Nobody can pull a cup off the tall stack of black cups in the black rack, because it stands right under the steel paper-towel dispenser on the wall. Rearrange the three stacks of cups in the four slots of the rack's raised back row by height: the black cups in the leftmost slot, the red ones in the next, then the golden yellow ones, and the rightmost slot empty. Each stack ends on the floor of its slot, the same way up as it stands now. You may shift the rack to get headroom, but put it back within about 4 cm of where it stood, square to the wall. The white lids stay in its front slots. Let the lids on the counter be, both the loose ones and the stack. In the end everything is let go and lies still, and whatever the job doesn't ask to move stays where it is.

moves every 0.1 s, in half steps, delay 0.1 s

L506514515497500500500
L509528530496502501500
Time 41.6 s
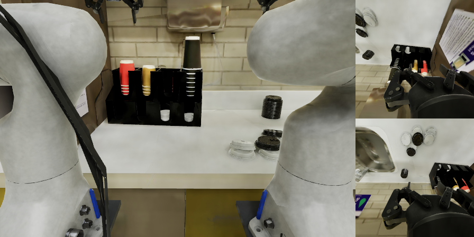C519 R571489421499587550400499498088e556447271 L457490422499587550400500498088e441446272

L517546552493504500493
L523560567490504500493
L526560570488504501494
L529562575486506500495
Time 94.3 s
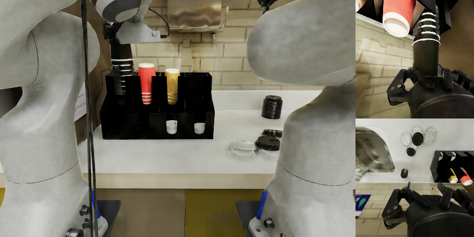C519 R571489421499587550400499498088e556447271 L442504473457550575414503449070e493439324

L493550497503496505490
L493544497505496504490
L493540497505496504490
L493522497505496504490
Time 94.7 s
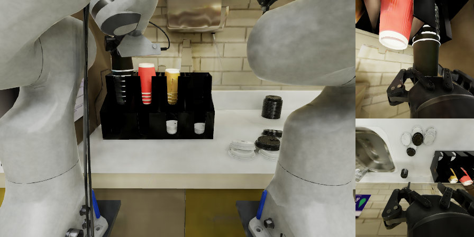C519 R571489421499587550400499498088e556447271 L442513473457550575414503449070e498442329

L493506497505496504490
L497508495504496502518
L495508493503496500518
L495508493503496500518
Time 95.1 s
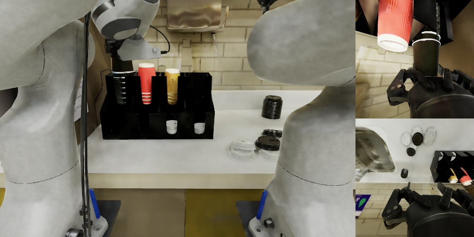C519 R571489421499587550400499498088e556447271 L442513473456548575414502448075e501445330

L494504495503498500512
L495498496
L495496496
L496496498
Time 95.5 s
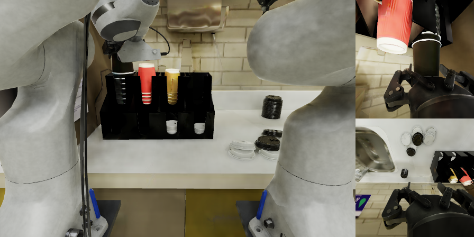C519 R571489421499587550400499498088e556447271 L441514473456549575414503448088e501445331

L498494497
L498494497
L496494498
L498496497
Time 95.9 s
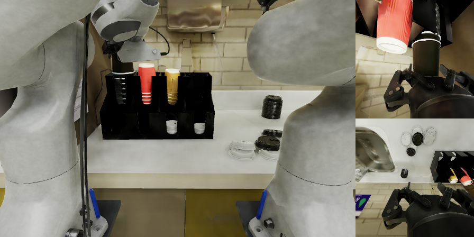C519 R571489421499587550400499498088e556447271 L441514473456548576415503448088e501445329

L498496497
L507486483
L517476466
L529462445
L538452426
L543452413497498502500
L548456406491500501500
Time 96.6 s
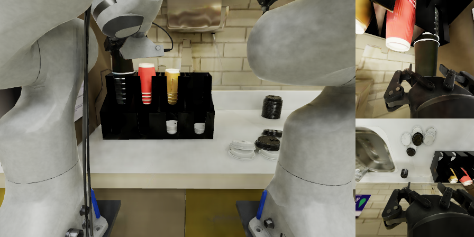C519 R571489421499587550400499498088e556447271 L447509467457548577414504449088e498444319

L534470424491500501500
L536498430480508500495
L535524436470514497495
L539544438459520495491
